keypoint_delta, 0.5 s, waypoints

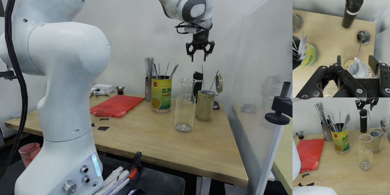R 289 60 867, 15 89 42, 98 -6 -21, 60. Camera 386, 0 31 95, 100 0 0

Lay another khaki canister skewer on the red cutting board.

R539553541505514469495511468
